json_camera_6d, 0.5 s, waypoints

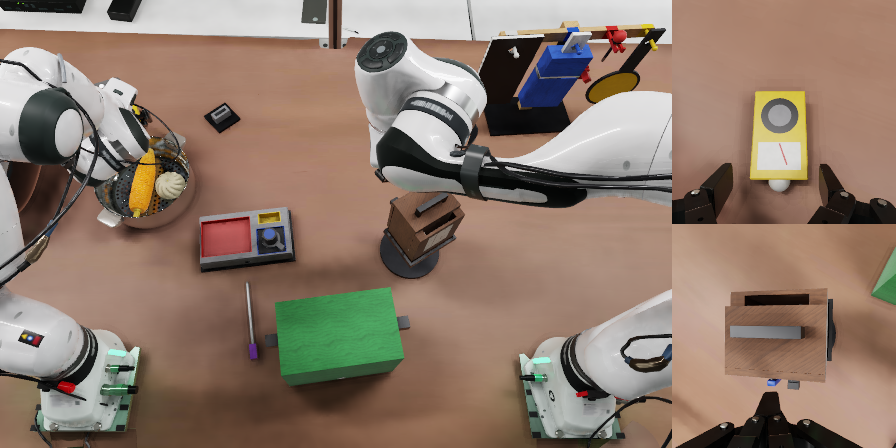R 146 -96 925, 26 36 90, -79 61 -2, 0. L -576 -272 1304, -18 -7 98, 93 -34 15, 74. Camera 1105, 1 -42 -91
{"right": {"position": [0.146, -0.096, 0.925], "rotation": [0.555, 0.704, -0.443, -0.792, 0.611, -0.021], "gripper": 0.000}, "left": {"position": [-0.576, -0.272, 1.304], "rotation": [-0.322, -0.939, -0.123, 0.930, -0.338, 0.146], "gripper": 0.074}}

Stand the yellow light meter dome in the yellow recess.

{"right": {"position": [0.146, -0.096, 0.926], "rotation": [0.555, 0.704, -0.443, -0.792, 0.611, -0.020], "gripper": 0.000}, "left": {"position": [-0.581, -0.278, 1.325], "rotation": [-0.319, -0.938, -0.139, 0.927, -0.339, 0.158], "gripper": 0.074}}
